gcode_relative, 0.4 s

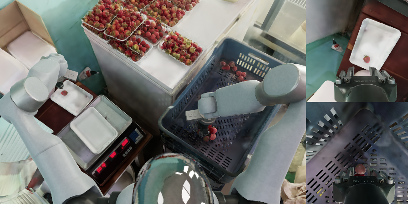R 366 -180 135, 0 0 -100, 99 13 0, 39. L 639 513 153, 29 23 -93, -94 24 -23, 43. Camera -30 22 1277, 44 2 -90, 0 -100 -2

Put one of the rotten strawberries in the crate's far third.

T1 G91 G1 X-0.6 Y-0.4 Z-1.2 A0.0 B0.0 C-0.1 S31.4
T2 G91 G1 X0.0 Y0.0 Z0.0 A0.0 B0.0 C0.0 S44.0
